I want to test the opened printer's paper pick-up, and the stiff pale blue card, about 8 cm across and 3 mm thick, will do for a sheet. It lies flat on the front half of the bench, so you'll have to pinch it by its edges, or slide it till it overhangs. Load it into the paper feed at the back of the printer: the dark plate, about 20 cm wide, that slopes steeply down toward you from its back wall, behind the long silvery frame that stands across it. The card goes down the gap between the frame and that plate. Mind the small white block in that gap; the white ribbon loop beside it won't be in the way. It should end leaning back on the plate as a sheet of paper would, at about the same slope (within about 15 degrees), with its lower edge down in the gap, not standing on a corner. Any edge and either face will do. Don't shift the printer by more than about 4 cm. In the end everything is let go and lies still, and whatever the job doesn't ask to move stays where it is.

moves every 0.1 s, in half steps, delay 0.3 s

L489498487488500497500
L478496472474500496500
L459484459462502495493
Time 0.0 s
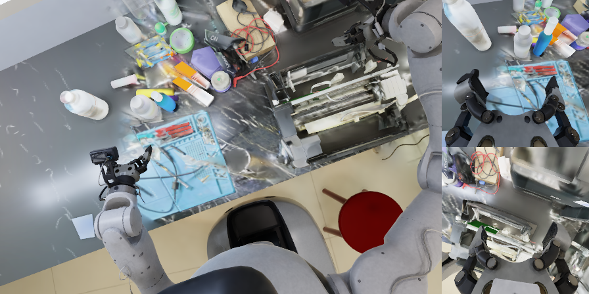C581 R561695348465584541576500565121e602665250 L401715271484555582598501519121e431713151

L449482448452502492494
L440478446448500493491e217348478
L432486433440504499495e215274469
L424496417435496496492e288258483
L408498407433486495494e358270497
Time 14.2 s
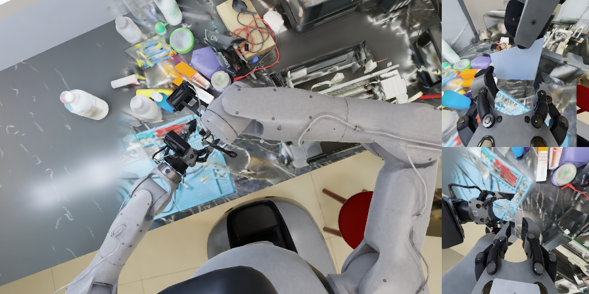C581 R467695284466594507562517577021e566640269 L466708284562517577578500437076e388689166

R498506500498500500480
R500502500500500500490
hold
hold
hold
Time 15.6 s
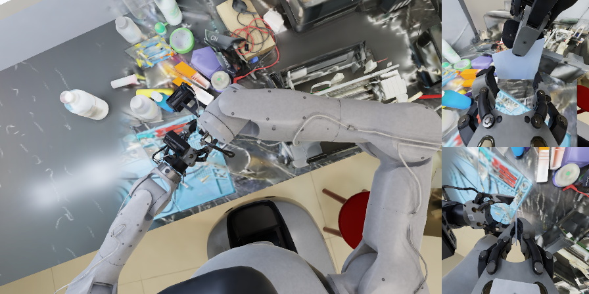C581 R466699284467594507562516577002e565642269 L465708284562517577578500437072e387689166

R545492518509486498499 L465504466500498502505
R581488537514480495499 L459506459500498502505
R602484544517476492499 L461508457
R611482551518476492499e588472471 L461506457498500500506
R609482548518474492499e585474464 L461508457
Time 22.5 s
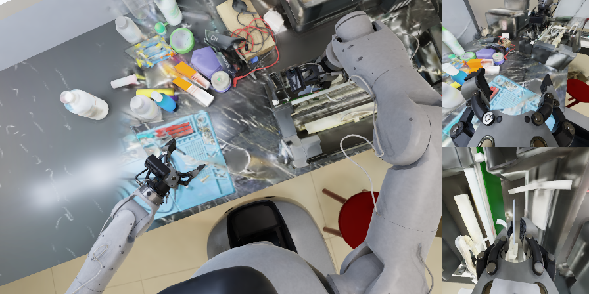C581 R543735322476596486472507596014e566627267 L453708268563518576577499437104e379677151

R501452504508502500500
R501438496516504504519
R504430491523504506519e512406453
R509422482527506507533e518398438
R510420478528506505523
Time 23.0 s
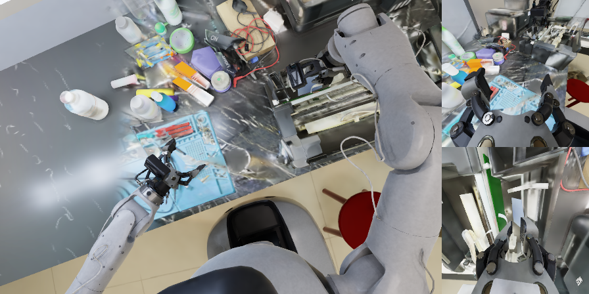C581 R543726323476597490473503596019e565620264 L453708268563518576577499437104e379677151

R508428477524506504529
R507438481521504505518
R505458487516504504510
R504472491510504502500
R503486497
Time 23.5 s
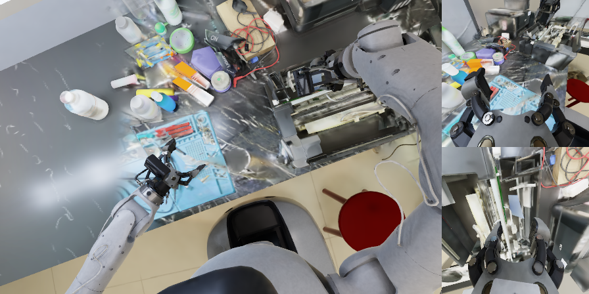C581 R544709319471595513477480595064e571600251 L453708268563518576577499437104e379677151

R502494500
hold
hold
hold
hold
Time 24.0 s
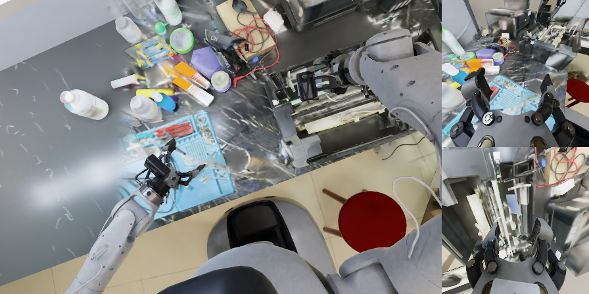C581 R544705318469593519479474594069e573595245 L453708268563518576577500437104e379677151

hold
hold
hold
hold
hold
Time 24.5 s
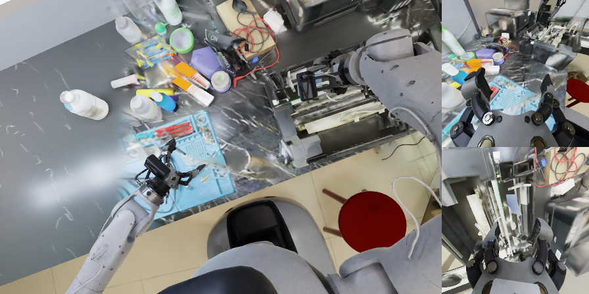C581 R545705318470593520479474594069e573595245 L453708268563518576577499437104e379677151

hold
hold
hold
hold
hold
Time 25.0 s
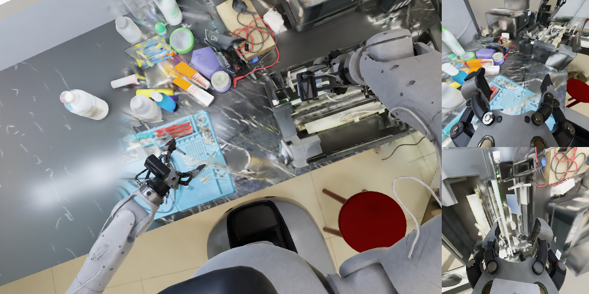C581 R545705318470593520479474594069e573595245 L453708268563518576577500437104e379677151

done
